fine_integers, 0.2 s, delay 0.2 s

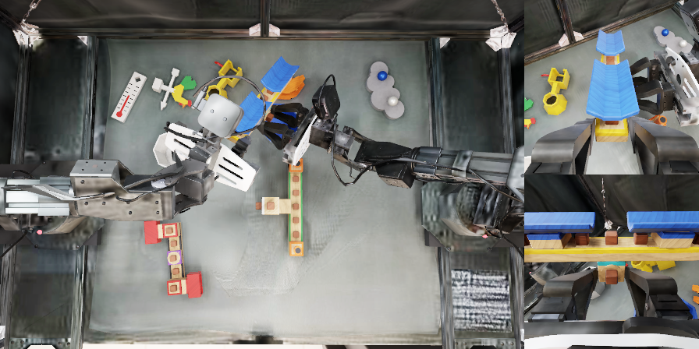R 178 4 160, 41 89 -21, 74 -46 -49, 31. L 123 52 247, 55 -38 -74, -50 -86 7, 31. Camera -8 10 864, 10 -1 -100, 1 -100 1
17778,389,16001,-18245,-5760,-10346,3076,12252,5170,24706,26411,-6693,9777,3059

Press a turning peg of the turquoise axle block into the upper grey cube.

17867,391,16181,-18187,-5654,-10378,1790,11947,5065,24574,26396,-6651,9658,5568
